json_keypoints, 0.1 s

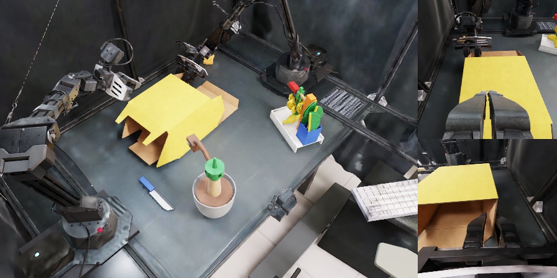R 261 -73 66, -3 93 -37, 100 1 -6, 7. L 204 123 232, 0 -85 -53, -100 -1 0, 0. Camera -510 512 918, 45 -44 -78, -71 -71 0
{"right": {"points": [264.6, -184.4, 109.9, 247.0, -73.0, 66.6, 274.0, -72.6, 65.1]}, "left": {"points": [203.7, 224.4, 295.0, 194.2, 122.5, 231.6, 214.2, 122.6, 231.6]}}

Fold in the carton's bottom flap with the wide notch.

{"right": {"points": [248.9, -187.3, 112.7, 240.1, -75.8, 67.9, 260.0, -75.5, 69.2]}, "left": {"points": [203.7, 224.4, 295.1, 194.0, 122.4, 231.7, 214.0, 122.5, 231.6]}}
